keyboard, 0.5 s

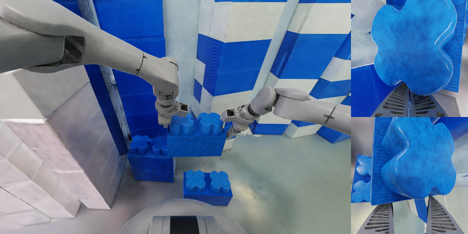R 263 540 571, -20 87 45, -2 -46 89, 91. L -55 516 574, -8 91 41, 1 42 -91, 0. Base. Camera 1052, 0 62 78, 100 0 0

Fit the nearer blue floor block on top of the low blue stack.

R> a61 f1 w8 i1 e2 x1 L> a65 f1 w20 i1 e2
